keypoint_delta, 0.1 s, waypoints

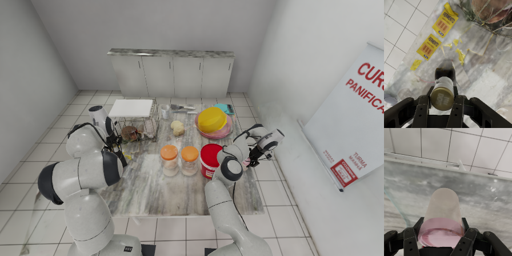R 446 1054 666, -41 91 -9, 20 0 -98, 71. L -495 907 663, 0 100 0, 79 0 61, 38. Camera 1129, 3 72 70, 100 -3 0

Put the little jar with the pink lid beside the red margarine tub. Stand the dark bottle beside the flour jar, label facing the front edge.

R499503501502499480494500520 L496505506483500485519500513
